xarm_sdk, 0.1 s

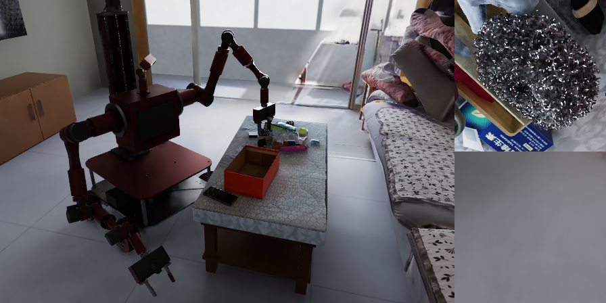R 635 -420 -274, 74 0 -67, -1 -100 -1, 92. L 441 533 78, 7 0 -100, -1 -100 0, 85. Base. Head 40 42. Camera 1497 -982 877, -59 66 -46, 75 67 0
right.set_servo_cartesian([634.5, -420.2, -274.1, -179.3, -47.7, -1.0])
right.set_gripper_position(848)
left.set_servo_cartesian([441.0, 533.2, 77.6, 179.9, -3.8, -0.4])
left.set_gripper_position(783)
base.move(0.0, 0.0, 0.0)
head.move(40.3, 42.0)

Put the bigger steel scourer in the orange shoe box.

right.set_servo_cartesian([634.4, -420.2, -274.3, -179.3, -47.7, -1.0])
left.set_servo_cartesian([441.1, 533.2, 74.4, 179.9, -3.8, -0.5])
left.set_gripper_position(772)
head.move(40.2, 42.0)
